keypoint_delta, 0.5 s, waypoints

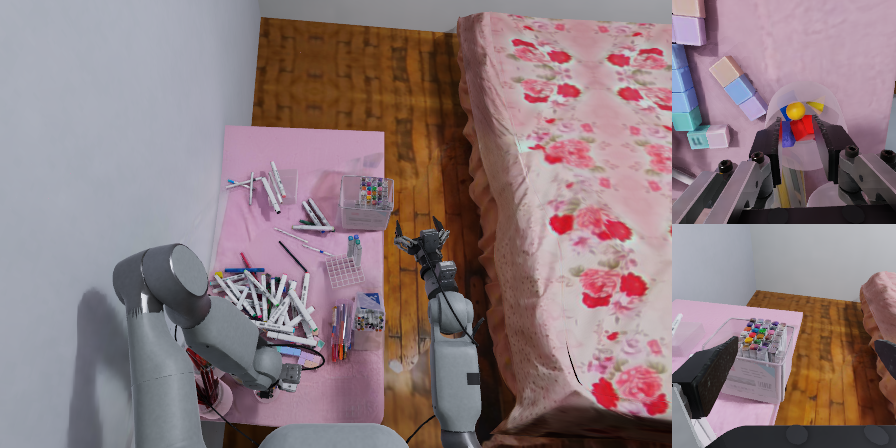R 217 1054 585, -13 26 96, 99 -1 14, 100. L -183 1286 186, -8 100 2, -13 0 -99, 23. Camera 1336, 0 88 47, 100 0 0

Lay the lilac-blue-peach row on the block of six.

L502485502501499505498499496
